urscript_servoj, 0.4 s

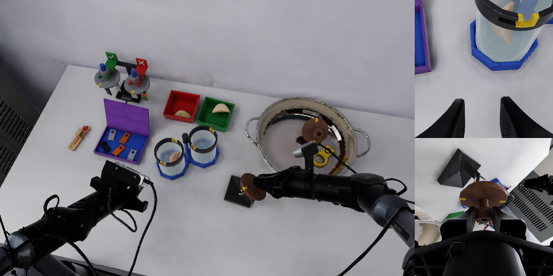R joints 5 99 -45 79 57 -82, 299 -86 113, 14 84 -52, -61 49 63, 27. L joints -19 61 -12 -27 -2 20, 238 215 89, 66 -21 -72, -26 -96 5, 24. Camera 22 -10 796, 47 10 -88, 20 -98 0
servoj([0.0819, 1.7295, -0.7835, 1.3720, 0.9885, -1.4350]) # right
rq_move(187) # right
servoj([-0.3292, 1.0674, -0.2069, -0.4783, -0.0278, 0.3458]) # left
rq_move(194) # left

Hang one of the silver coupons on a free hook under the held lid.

rq_move(255) # right
servoj([-0.0164, 1.5329, -0.7079, -0.1368, 0.3396, 0.1290]) # left
